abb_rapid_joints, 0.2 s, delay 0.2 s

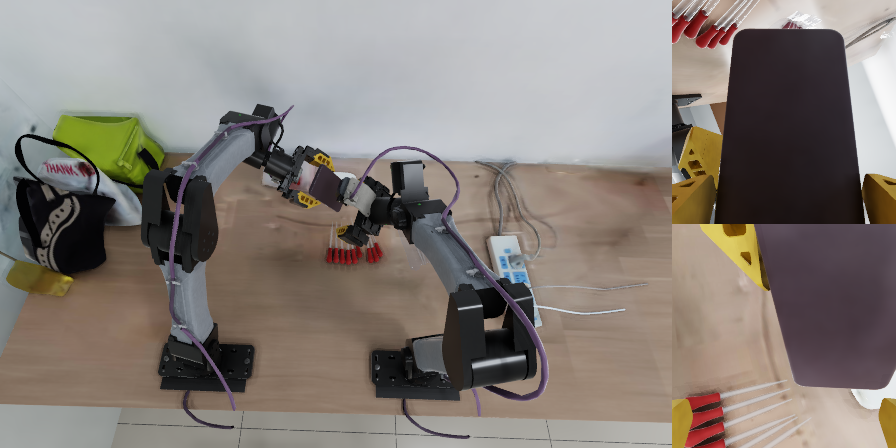R joints 11 81 51 -22 -38 -53, 318 -66 138, 35 70 -63, 94 -30 19, 92. L joints -13 119 98 -67 66 -69, 361 -6 171, -19 -89 -41, 87 -35 36, 72. Camera -82 -38 842, 46 0 -89, 4 -100 2
T_ROB_R: MoveAbsJ [10.7,81.3,50.6,-22.5,-38.2,-53.4], vmax, fine, tool0;
T_ROB_R: g_MoveTo 92.5;
T_ROB_L: MoveAbsJ [-13.0,119.4,98.5,-67.1,65.5,-69.0], vmax, fine, tool0;
T_ROB_L: g_MoveTo 71.8;

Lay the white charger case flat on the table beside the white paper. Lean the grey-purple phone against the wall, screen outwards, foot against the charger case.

T_ROB_R: MoveAbsJ [9.8,76.8,50.7,-19.5,-36.8,-53.1], vmax, fine, tool0;
T_ROB_R: g_MoveTo 93.0;
T_ROB_L: MoveAbsJ [-12.8,120.1,97.7,-68.2,66.7,-70.1], vmax, fine, tool0;
T_ROB_L: g_MoveTo 54.0;
